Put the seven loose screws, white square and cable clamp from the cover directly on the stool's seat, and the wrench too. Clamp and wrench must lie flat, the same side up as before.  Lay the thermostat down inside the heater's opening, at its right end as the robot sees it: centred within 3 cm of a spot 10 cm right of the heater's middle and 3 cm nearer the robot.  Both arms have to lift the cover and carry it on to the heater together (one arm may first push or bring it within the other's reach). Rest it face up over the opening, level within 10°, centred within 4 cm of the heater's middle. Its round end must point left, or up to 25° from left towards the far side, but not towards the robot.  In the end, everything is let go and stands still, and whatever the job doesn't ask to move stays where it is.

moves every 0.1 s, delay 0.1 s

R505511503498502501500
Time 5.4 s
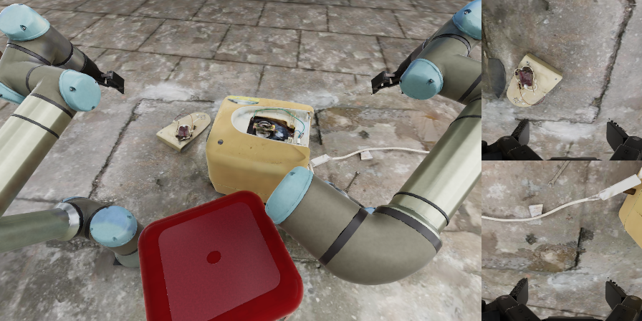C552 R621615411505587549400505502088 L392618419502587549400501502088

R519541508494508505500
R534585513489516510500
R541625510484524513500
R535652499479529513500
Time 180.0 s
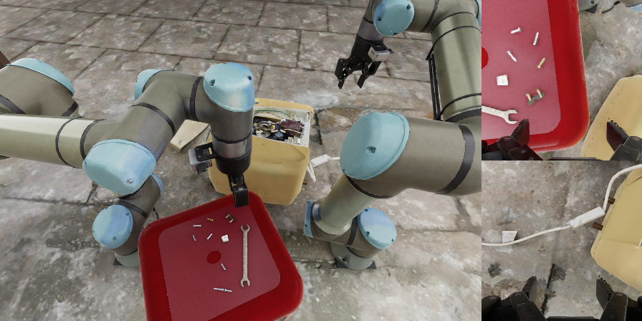C552 R599624430500600500401500485070 L496629332500600500472500596087

L457499592500479500500
L450500585500479501500
L445500576500480501500
L442500566500481500500
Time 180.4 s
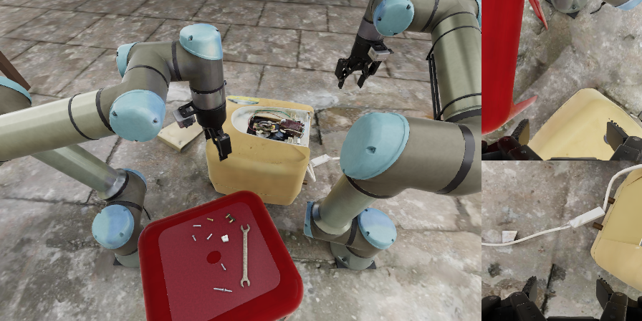C552 R599624430500600500401500485070 L481628365500600500447500585087

L442500555500482500500
L444500546500484500500
L450500535500486500500
L458500526500489500500
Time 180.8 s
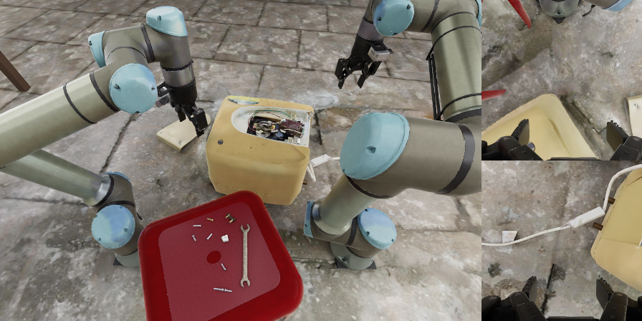C552 R599624430500600500401500485070 L461628385500600500430500571087

L468500518500492500500
L480500511500495500500
L491500504
L498501501
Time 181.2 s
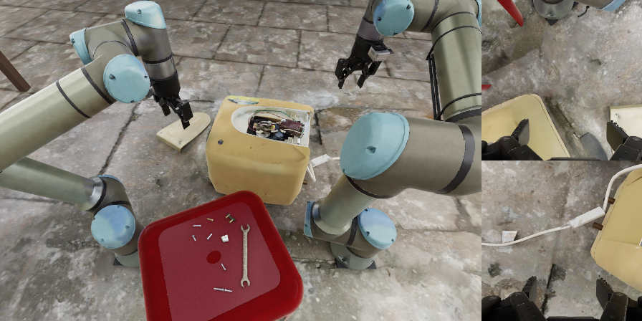C552 R599624430500600500401500485070 L450628391500600500423500564087

hold
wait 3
L501507507500500501500
L501527527498499503500
L497556554496499505500
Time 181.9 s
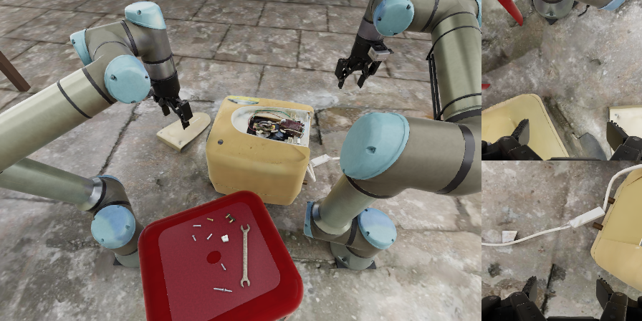C552 R599624430500600500401500485070 L450630393500600500423500564087

L484587577493498507500
L464610586491498507500
L469577557493498505500
L454584550492498503500
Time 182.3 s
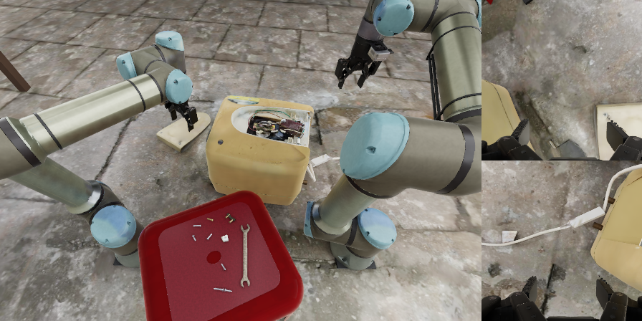C552 R599624430500600500401500485070 L443660419492599491422499562087

L439594543491498502500
L444584536492498502500
L446573520493498501500
L449564512493498500500
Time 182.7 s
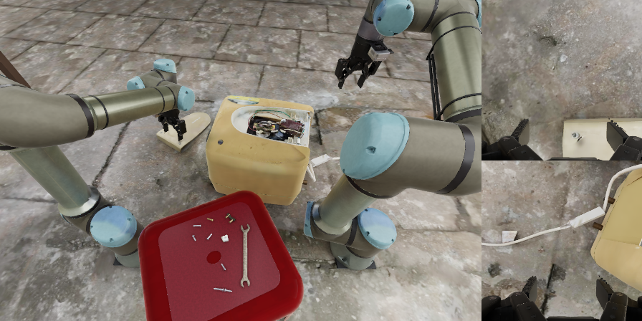C552 R599624430500600500401500485070 L425690433490598481420503560087

L446566509493498500500
L476529503497499500500
L494507500
hold
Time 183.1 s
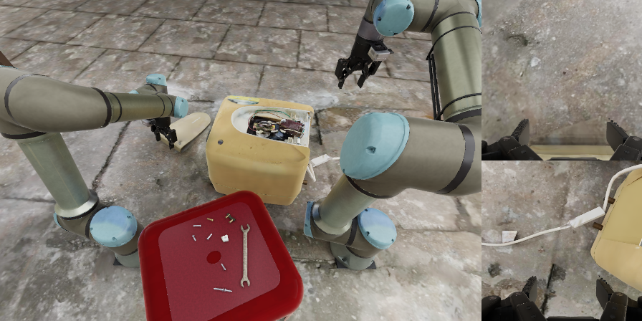C552 R599624430500600500401500485070 L411707436490596475419507558087

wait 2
L500505498
L499511496
L499511496
L500511498
L500513500
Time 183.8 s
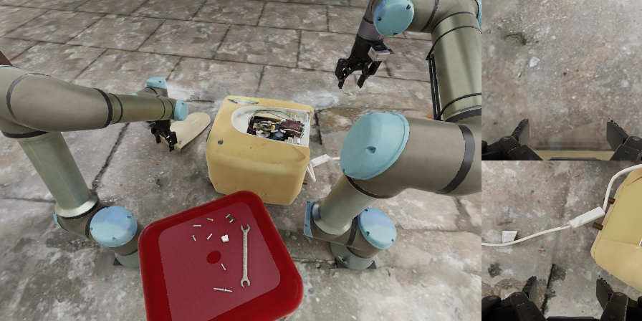C552 R599624430500600500401500485070 L410710435490596475419507558087

L500515500
L500515500
L500515500
L500515500
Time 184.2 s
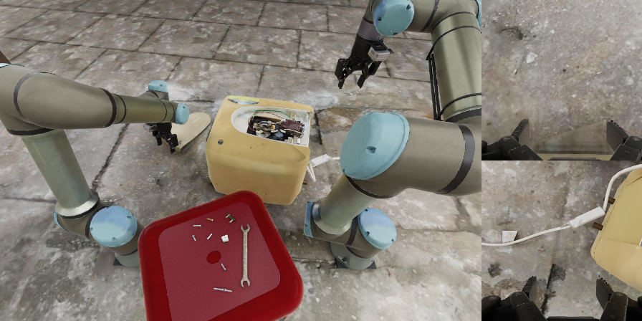C552 R599624430500600500401500485070 L410715435490596475419507558087

L504510504500499499500
L508505508
L510503510500498500500
L511501509500497500500
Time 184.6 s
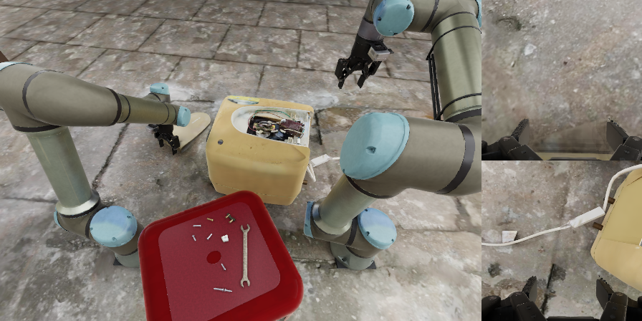C552 R599624430500600500401500485070 L412718437491596475418507557087

L513501508499495500500
L513500507500495500500
L514501508500495500500
L514500508500495500500
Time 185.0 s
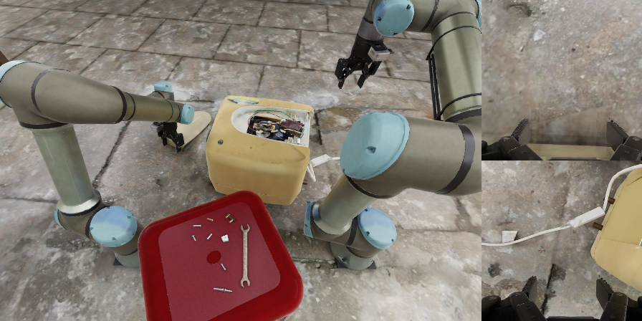C552 R599624430500600500401500485070 L416718439492596474415507553087

L513500509500496500500
L512500508500496500500
L513501508500495500500
L513500509500495500500
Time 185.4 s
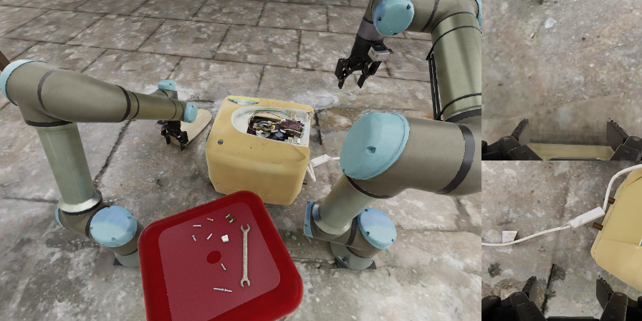C552 R599624430500600500401500485070 L420718442494596474412507548088

L513500509500495500500
L512500510500495500500
L512501509500495500500
L512501509500495500500
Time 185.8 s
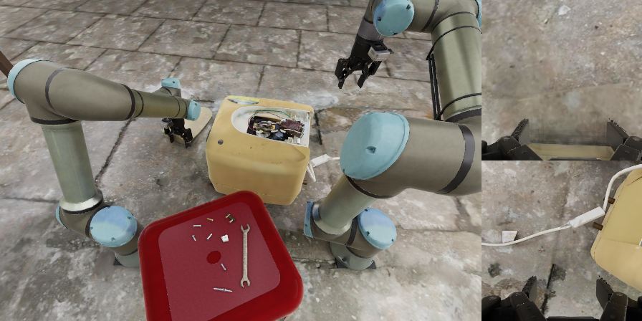C552 R599624430500600500401500485070 L425718446495596474409507542088

L513500509500495500500
L512500510500495500500
L510500511500497500500
L508501513
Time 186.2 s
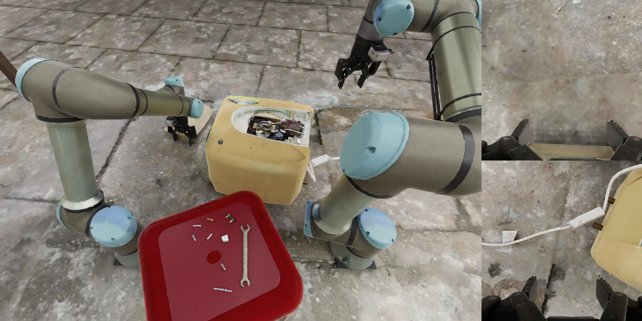C552 R599624430500600500401500485070 L429718449497596474407507536088

L506501513
L505501513
L504500514
L504500514
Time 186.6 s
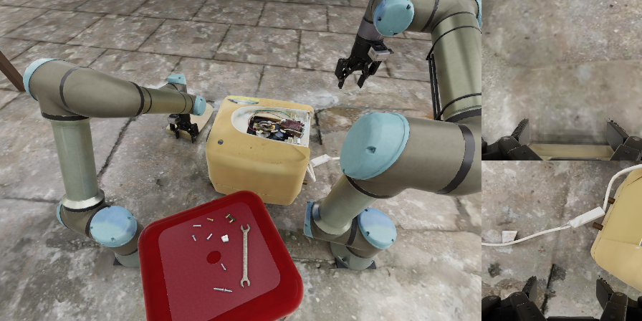C552 R599624430500600500401500485070 L431718453497596474407507536088

L503500514500502500500
L504500514
L503500514
L504501514
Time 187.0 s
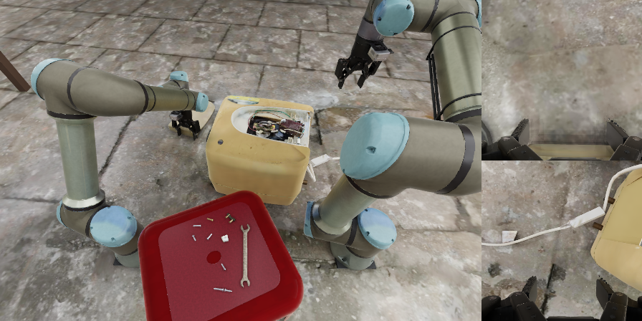C552 R599624430500600500401500485070 L433718458497596474407507537088

L504501515500502500500
L504501514
L503500514
L504501515
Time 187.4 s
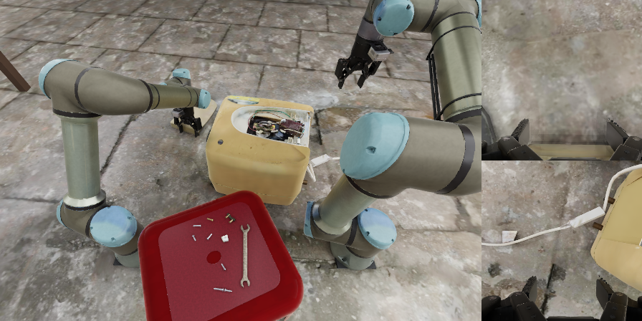C552 R599624430500600500401500485070 L434718463496596474408507539088

L504500515500501500500
L504501514
L504501514500502500500
L504501514
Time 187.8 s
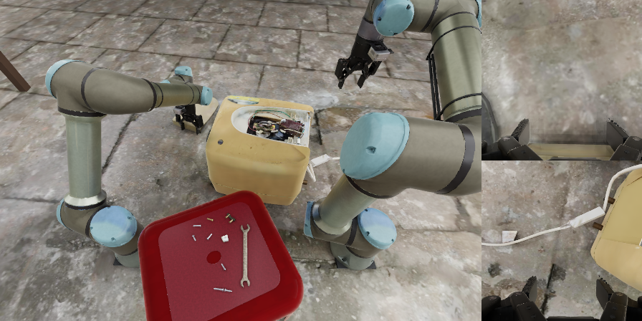C552 R599624430500600500401500485070 L435718468496596474408507540088

L504500514500502500500
L504500514
L504501514499502500500
L504501514
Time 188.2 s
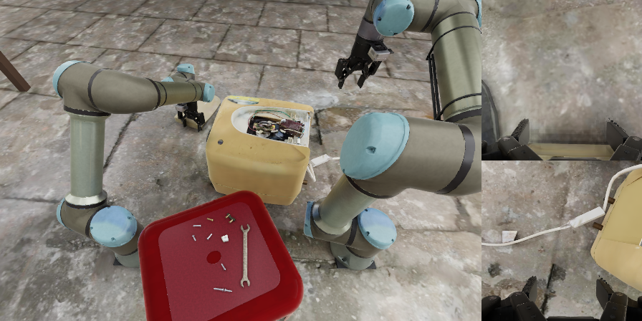C552 R599624430500600500401500485070 L437718474496596474409507541088

L504501515
L504501514500501500500
L501499505
L498497497
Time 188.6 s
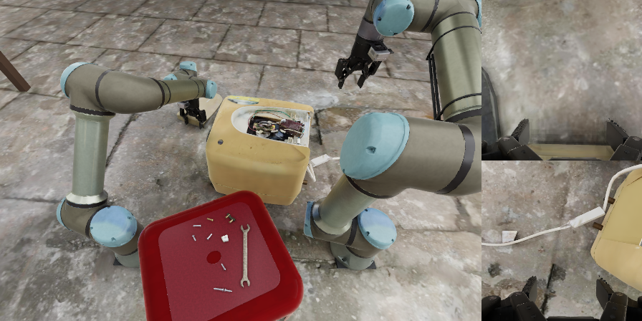C552 R599624430500600500401500485070 L438718478495596473410507543088

L498486495
L500475499
L500468500
L500468501
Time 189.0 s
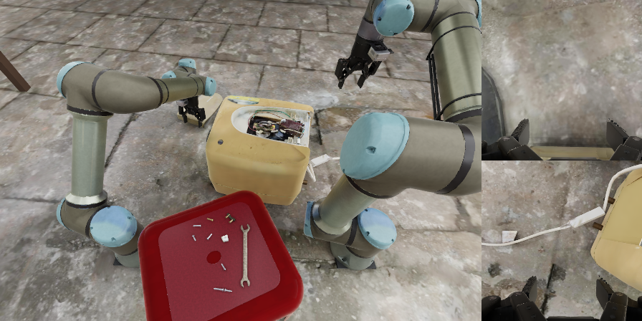C552 R599624430500600500401500485070 L438713477495596473410507543088

L500472501501500500460
L501476501501500500460
L500485500501500500460
L501491500500500500460
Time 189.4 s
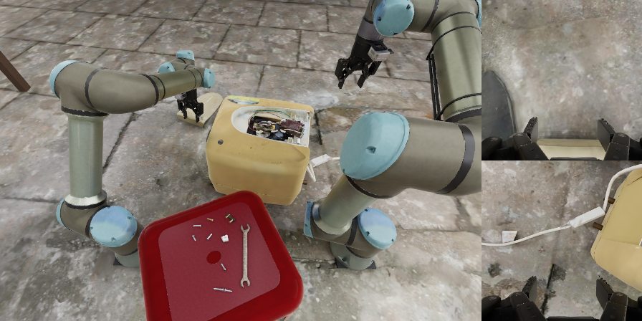C552 R599624430500600500401500485070 L438704477495596473410507543063

L501496501500500500460
L501496501500500500460
L501498500500500500465
L500499500500500500481
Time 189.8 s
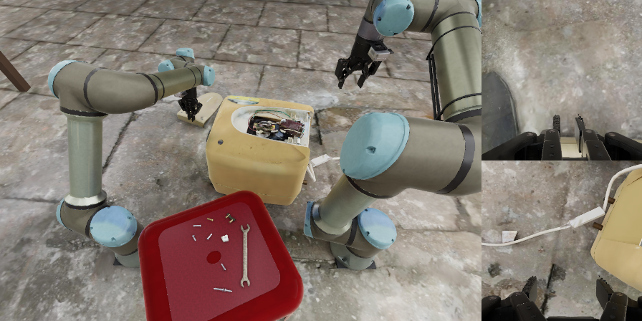C552 R599624430500600500401500485070 L438702477495596473410507543013

L501499500500500500493
hold
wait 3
L503500506501500499500
L512500521503498499500
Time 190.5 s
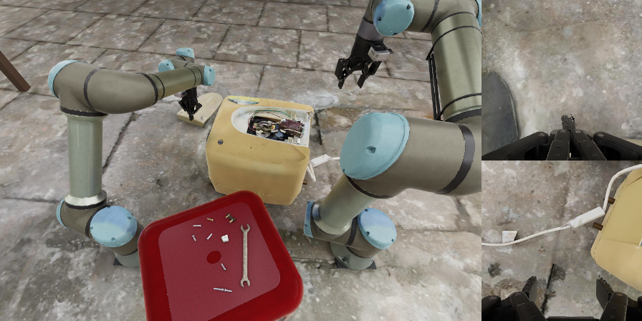C552 R599624430500600500401500485070 L438702477495596473410507543000

L525502542506495499500
L538504561509491499500
L547506573511489497500
L552507578513488496500
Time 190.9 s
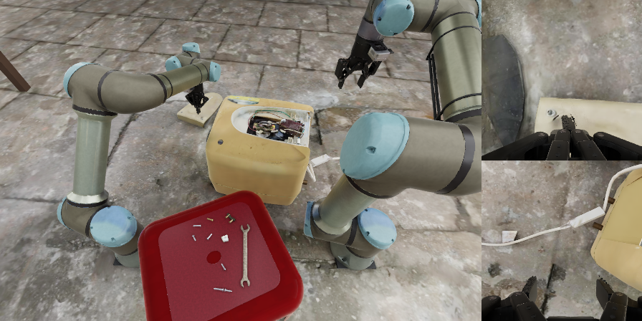C552 R599624430500600500401500485070 L448702493498598482407505537000

L554509577513487495500
L554509572512487495500
L550509564511488494500
L543509552509490495500
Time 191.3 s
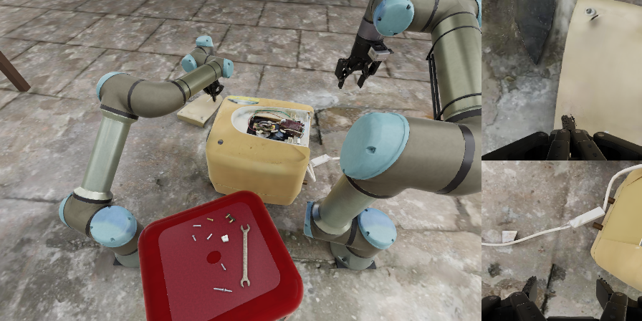C552 R599624430500600500401500485070 L468704521506600498403507522000

L533508538507492496500
L520506523504495497500
L508504510502498498500
L502503503
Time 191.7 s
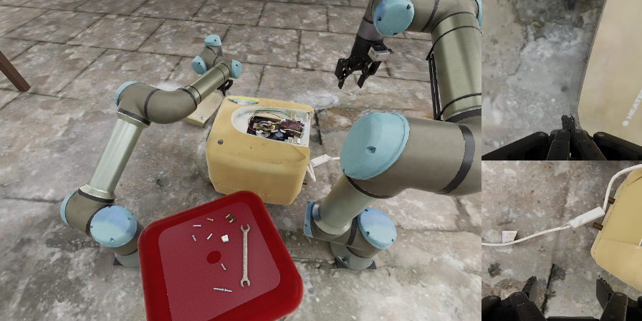C552 R599624430500600500401500485070 L479706534511599507402510514000

L499503501
L499503500
L499503500
L499503500
L499503500
hold
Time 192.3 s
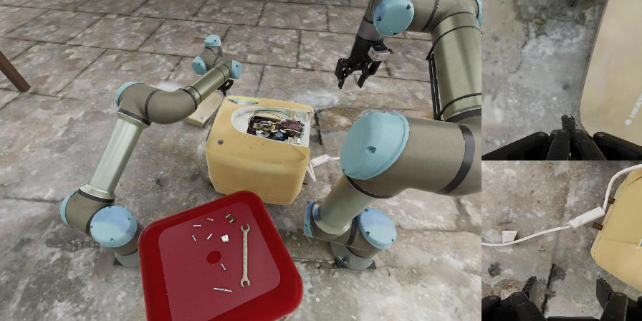C552 R599624430500600500401500485070 L479706534512599507402511514000

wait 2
L502505497499501501500
L504510494499503501500
L504515494499503501500
L503515497
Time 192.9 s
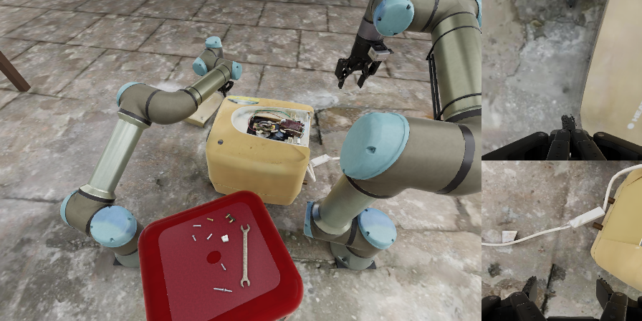C552 R599624430500600500401500485070 L479709533511599506402510515000

L501510500
L501514500
L501515500
L501514500
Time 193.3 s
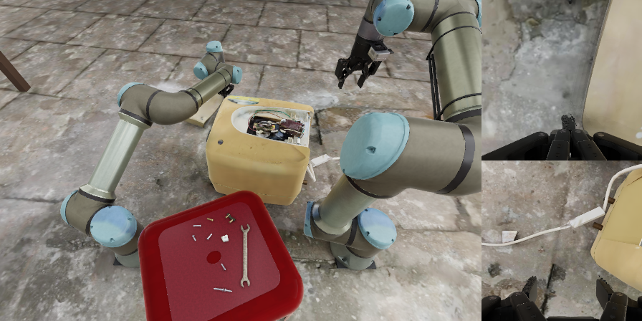C552 R599624430500600500401500485070 L480714533511599506402510516000

L495511500
L490508501
L490506501
L490501504500498500500
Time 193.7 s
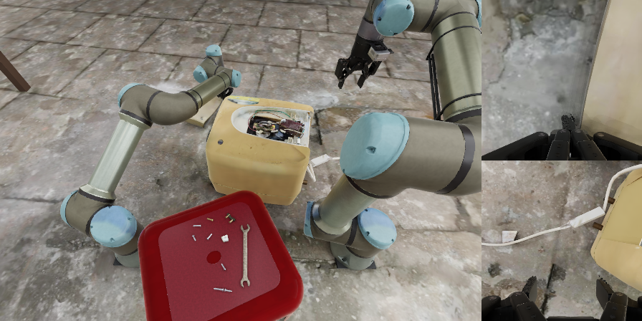C552 R599624430500600500401500485070 L478718533511599506402510516000

L489499506501495500500
L488498507501494500500
L488499507500494500500
L487496507500495500500
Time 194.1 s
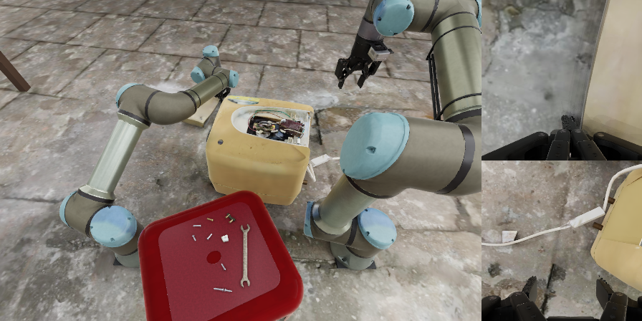C552 R599624430500600500401500485070 L474719534511599507401510511000

L487498507500495500500
L487500506500494500500
L487499507500494500500
L487499506500494500500
